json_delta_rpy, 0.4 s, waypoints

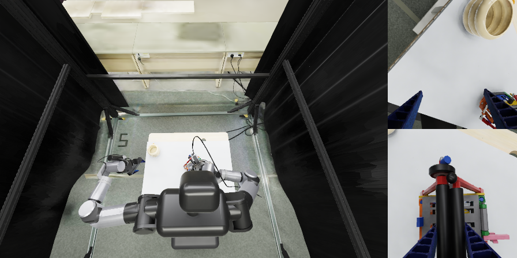R 298 -31 196, 42 29 -86, 52 -85 -4, 36. L 291 401 211, 23 -28 -93, 71 -61 36, 85. Camera 40 -1 1440, 42 -1 -91, -2 -100 1

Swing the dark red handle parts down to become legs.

{"right": {"position": {"x": -5.7, "y": 12.2, "z": 1.6}, "rotation": {"roll": 0.1, "pitch": -0.4, "yaw": 0.2}, "grip": 0.00}, "left": {"position": {"x": 0.0, "y": -0.4, "z": -0.1}, "rotation": {"roll": 0.0, "pitch": -0.1, "yaw": -0.1}, "grip": 0.83}}
